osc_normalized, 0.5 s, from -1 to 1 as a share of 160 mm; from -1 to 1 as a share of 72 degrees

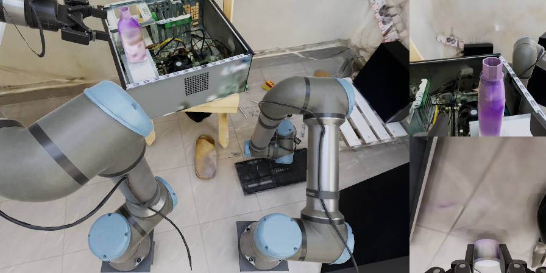R 572 -511 27, 34 -41 -85, 77 64 0, 29. L 472 225 767, 21 -90 -37, -97 -23 0, 88. Camera -113 -17 1182, 51 -2 -86, -1 -100 2

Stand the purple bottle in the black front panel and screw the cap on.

[-0.002, 0.002, -0.002, 0.002, -0.001, 0.000, 0.00, 0.000, 0.000, 0.000, 0.000, 0.000, 0.000, -1.00]
